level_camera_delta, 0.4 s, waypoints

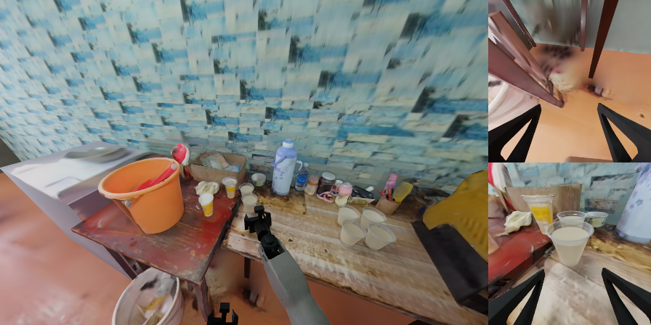R 55 594 506, -21 23 95, 98 0 22, 88. L -102 958 228, -10 61 79, 99 14 2, 90. Base. Camera 657, 0 48 88, 100 0 0

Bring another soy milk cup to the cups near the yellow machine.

R486496503500499501502 L500500500 B500500500
